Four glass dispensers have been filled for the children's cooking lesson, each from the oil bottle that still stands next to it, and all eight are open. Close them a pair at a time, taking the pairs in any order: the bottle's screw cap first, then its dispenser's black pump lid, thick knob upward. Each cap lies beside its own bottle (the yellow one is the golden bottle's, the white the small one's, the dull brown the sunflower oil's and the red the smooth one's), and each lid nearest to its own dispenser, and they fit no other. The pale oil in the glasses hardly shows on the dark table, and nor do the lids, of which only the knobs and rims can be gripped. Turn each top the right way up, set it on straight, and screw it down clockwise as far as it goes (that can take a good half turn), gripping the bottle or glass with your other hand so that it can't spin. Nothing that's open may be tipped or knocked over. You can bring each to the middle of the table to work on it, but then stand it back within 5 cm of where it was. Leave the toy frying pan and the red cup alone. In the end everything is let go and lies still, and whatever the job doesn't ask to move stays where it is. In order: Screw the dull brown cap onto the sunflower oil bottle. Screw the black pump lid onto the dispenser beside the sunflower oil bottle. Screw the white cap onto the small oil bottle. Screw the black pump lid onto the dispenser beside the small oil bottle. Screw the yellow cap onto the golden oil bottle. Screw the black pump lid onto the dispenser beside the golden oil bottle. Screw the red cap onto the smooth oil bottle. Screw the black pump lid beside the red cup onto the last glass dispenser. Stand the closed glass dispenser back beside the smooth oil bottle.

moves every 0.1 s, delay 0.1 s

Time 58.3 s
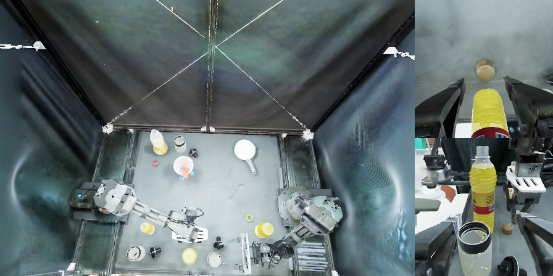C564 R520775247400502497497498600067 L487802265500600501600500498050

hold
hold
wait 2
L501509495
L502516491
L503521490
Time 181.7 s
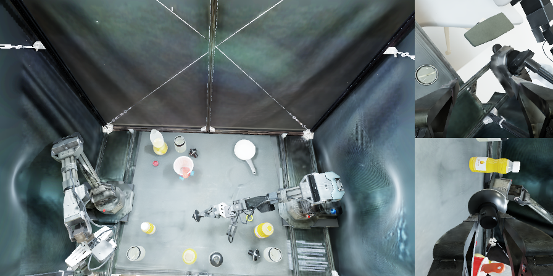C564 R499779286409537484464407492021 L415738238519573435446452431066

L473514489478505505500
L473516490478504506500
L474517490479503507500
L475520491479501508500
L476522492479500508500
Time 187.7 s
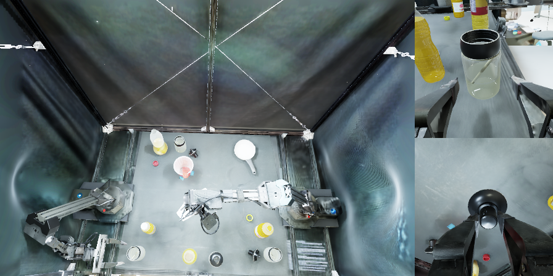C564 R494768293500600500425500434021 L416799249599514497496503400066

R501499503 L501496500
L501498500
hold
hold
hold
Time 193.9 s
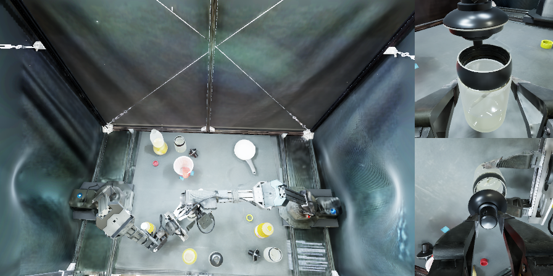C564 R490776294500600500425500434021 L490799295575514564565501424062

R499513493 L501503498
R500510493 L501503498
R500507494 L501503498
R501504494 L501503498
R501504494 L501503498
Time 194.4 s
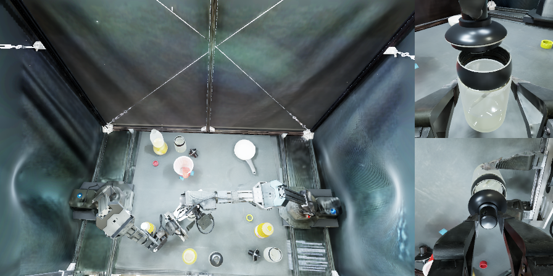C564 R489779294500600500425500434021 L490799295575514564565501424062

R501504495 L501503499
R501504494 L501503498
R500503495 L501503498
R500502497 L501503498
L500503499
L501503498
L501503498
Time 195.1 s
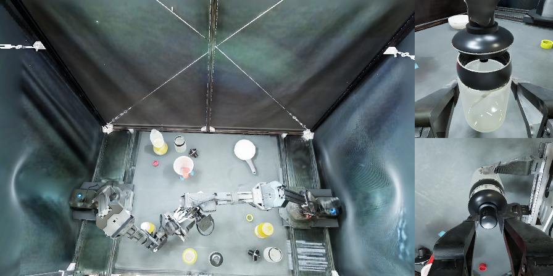C564 R490780292500600500425500433021 L490799295575514564565501424062

L501503498
L501503498
R500505500 L501503498
R500509499 L501503498
R500508499 L501503498
R500507499 L501503498
R501507499 L501503498
R502509499 L501503498
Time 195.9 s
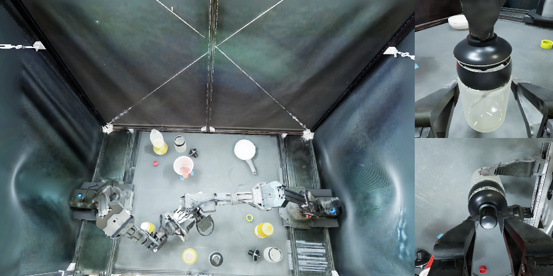C564 R490783292501600500425500434021 L490799295575514564565500424062

R501509499 L501503498
R501505499 L501503498
R501505499 L501503498
R501505499 L501503498
R500504499 L501503498
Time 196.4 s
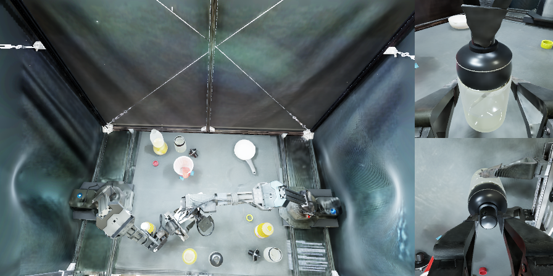C564 R490784292500600500425500434021 L490799295575514564565500424062

R499503499 L501503498
R500503499500521499490 L501503498
R500503499500542499490 L501503498
R499503500500532499490 L501503498
R499503499500512500490 L501503498
R499503500 L501502498
R500503500 L501503498
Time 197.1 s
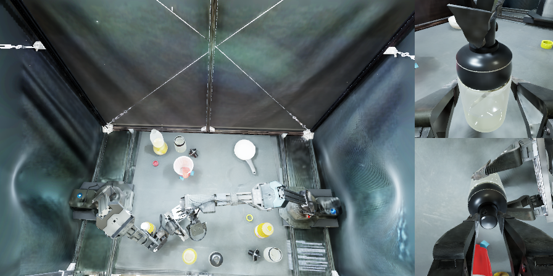C564 R490784292500600501407500465021 L490799295575514564565500424062

R500503500 L501503498
R499503500 L501503498
R499503500 L501503498
R499503500 L501503498
R499503500 L501502498
R499503500 L501503498
R500503500 L501503498
R500503500 L501503498
R499502500 L501503498
R500503500500507500490 L501503498
R500504500500514500490 L501503498
R500504500499531499490 L501503498
R500505500499545499490 L501502498
R500504501499552499490 L501503498
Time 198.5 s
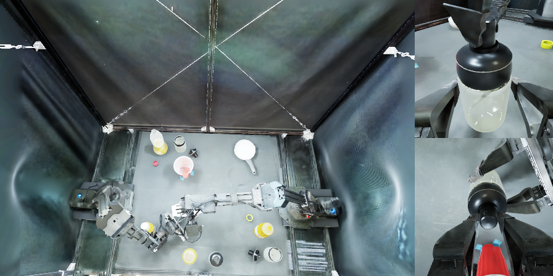C564 R489784292500600501400500492021 L490799295575514564565500424062

R500504500499553499490 L501503498
R500504501500554499490 L501503498
R500503500500554499490 L501503498
R500504500499554499490 L501503498
R500504501499554500490 L501503498
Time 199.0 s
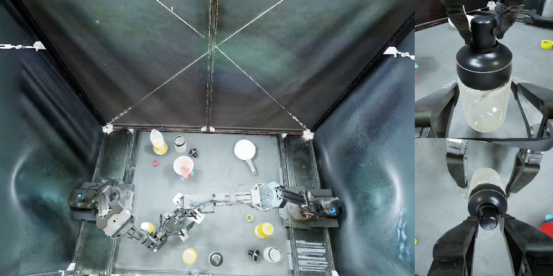C564 R489784291501600502429500570022 L490799295575514564565500424062

R500502500500555500490 L500503499
R500502501500555500490 L500503499
R501502501499555499490 L500503499
R501502501499555499490 L500503499
R502502501499535499490 L500503499
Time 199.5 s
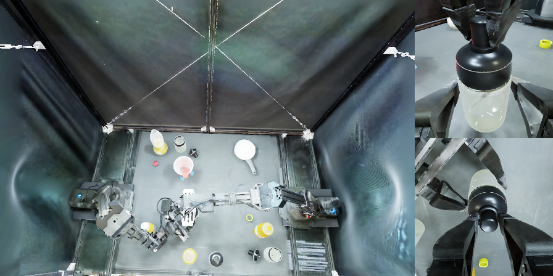C564 R488784291501600501508499600022 L491799295576514564564501423062

R502502501500515499490 L500503499
R501502501500504499490 L499503500
R502502501 L500503500
R502502501 L500503500
R502502501 L500503500
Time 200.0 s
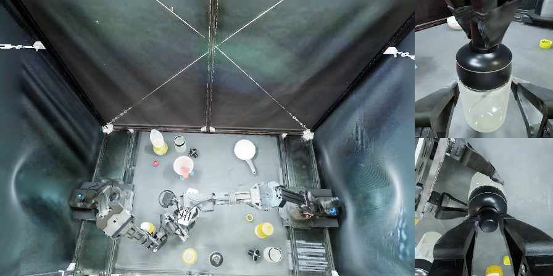C564 R488784292501600501529499596021 L491799295576514564564501423062

R502502501 L500502499
R502502501 L500503499
R502502501 L500503499
R502502501 L500503499
R502502501 L500503499
R502502501 L500503499
R502502501 L500503499
R502502502 L500503499
R502502501 L500503499
R502502501500501499522 L499503500
R502502501500501499522 L500503499
R502502501500501499518 L500503499
R500497501 L500503500
R500496502 L500503500
R500497501 L500503500
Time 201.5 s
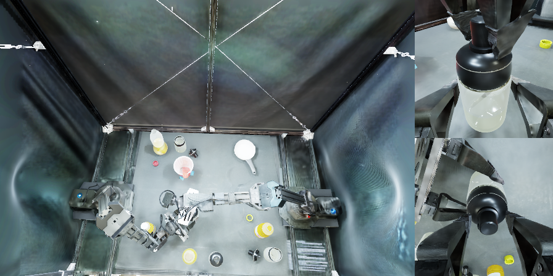C564 R488786292503600500530499595042 L491799295576514564564501423062

R500497501 L500503500
R499491500500500501512 L500503500
R500488500500500500512 L499503500
R499479500500500501507 L499503500
R497474500 L500503499
R497469501 L500503500
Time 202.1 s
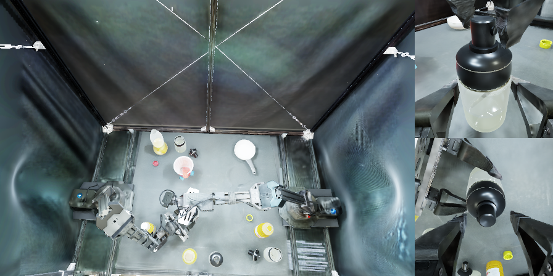C564 R489782292504600500530498595053 L491799295576514564564501423062

R497467500 L499503500
R512483499500501498500 L500503500
R527499498500501495500 L500503500
R522500499500501497500 L499503500
R524499498500501499500 L500503500
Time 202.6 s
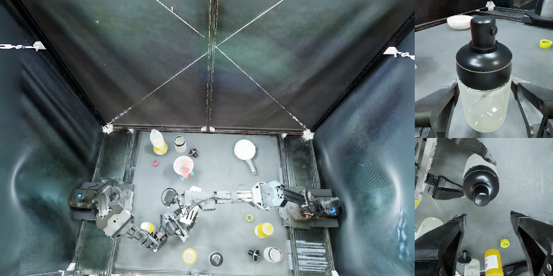C564 R495777292509600501531497595053 L491799295576514564564501423062

R531503497501502499500 L500503500
R537506496501502498500 L500503499
R539507495 L500497500
R540508495500500500500 L499491500
R540509495500501500500 L500486499
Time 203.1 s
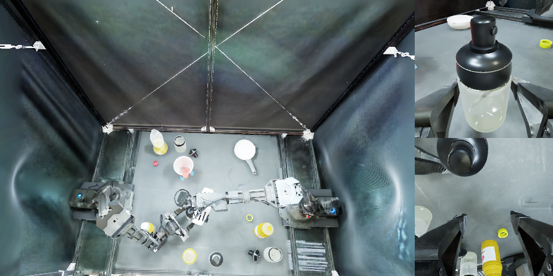C564 R510782291513599501533494594053 L491799295576515564564501423062

R527505496 L500486499
R527507495 L498483492499499498490
R532509496 L496481485499498497490
R537511495500501501500 L495478479499498497490
R526507496 L498479480499500496490
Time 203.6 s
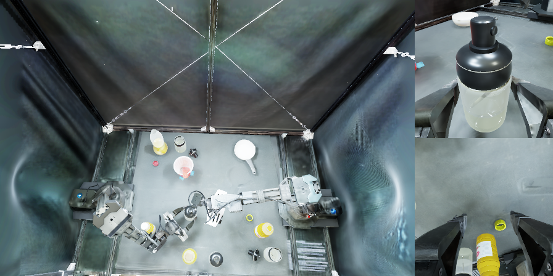C564 R523785291514599501535494594053 L488798294573517566567503426062

R527509496500500502500 L495482474499500496490
R532511497 L490485468499499496490
R538513495500500503500 L487487460499499496490
R526509495 L490489469499500497490
R527510496500499502500 L488490471
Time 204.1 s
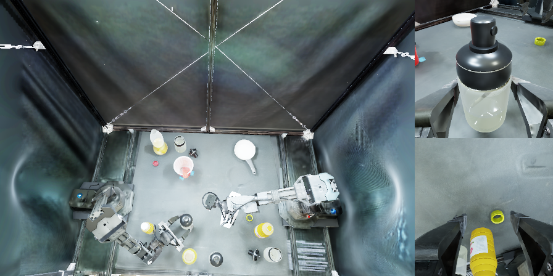C564 R537789289511599501536495593053 L484795284572516567568502427062

R532513497500499502500 L485491471500501498490
R538515496500500503500 L481492465500502498490
R527511496 L486492471500503497490
R527513497500499503500 L484491472500504497490
R532517498500498503500 L480491472500505498490
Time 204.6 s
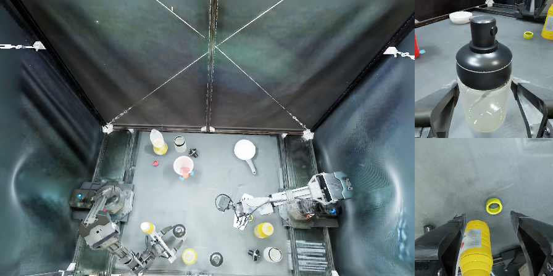C564 R551794288506600501537497593053 L476795273573516566567502425062

R537519497500498504500 L475492468499507498490
R526523498 L470492465499511498490
R515527498 L467491468499512497490
R507527499 L468490473499512497490
R504520500 L467489476498514497490
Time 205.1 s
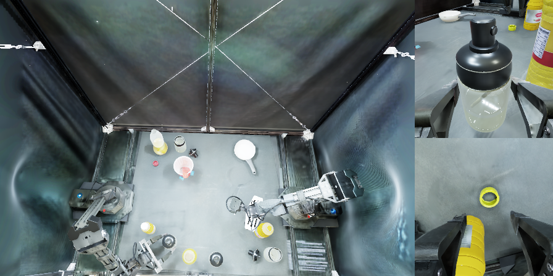C564 R560801288501600500536499593053 L465795262581516557557503418062

R504512500 L465489478498516498490
R503507499 L468490481498515498490
R503506499 L466491482498517498490
R503506500 L463492484498519499490
R503506500 L472492488498515499490
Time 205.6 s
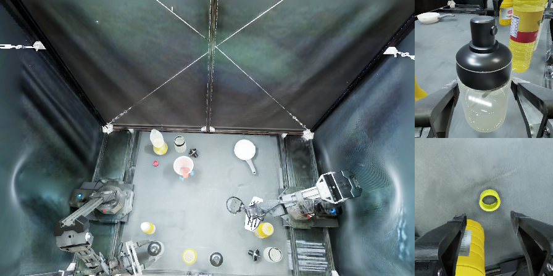C564 R560804287501600500536499593053 L451794254592515537537502407062

R503504500 L470492488498517499490
R502503500 L467493490498519498490
L463493490499522499490
L462493490499523499490
L473503494498517499490
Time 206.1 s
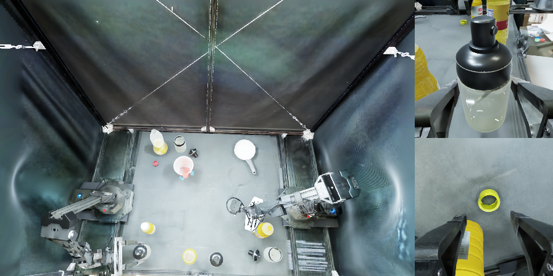C564 R561805287503600501535498594053 L436794250598516511510502401062

L482512496498511499490
L492516498500505499490
L497515499501503499490
L498509499
L498503498
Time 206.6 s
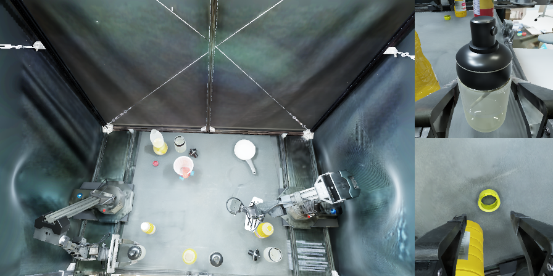C564 R561805287503600501535498594053 L431799250599515499499501400062

L498503498500501500514
L498503499500501500506
L498502498
L498499498
L498498498
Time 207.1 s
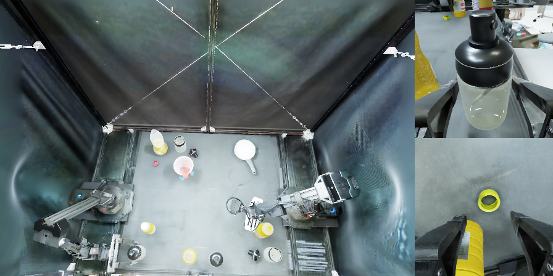C564 R561805287503600501535498594053 L431800250599515498498501400066

L498499498
L499498499
hold
L494498500
L488498500
L478496499
